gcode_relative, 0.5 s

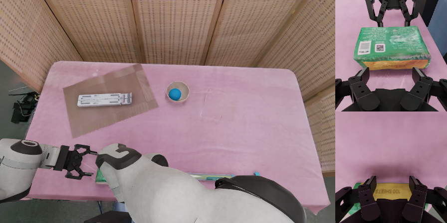R 285 180 19, 0 50 -86, -100 2 1, 58. L 297 320 39, -1 -76 -66, -100 3 -3, 76. Camera 226 -7 869, 39 2 -92, 8 -100 1

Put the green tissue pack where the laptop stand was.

T1 G91 G1 X0.8 Y-21.6 Z83.5 A-0.1 B0.2 C-0.1 S84.7
T2 G91 G1 X0.6 Y14.2 Z69.3 A0.1 B0.2 C0.3 S85.0
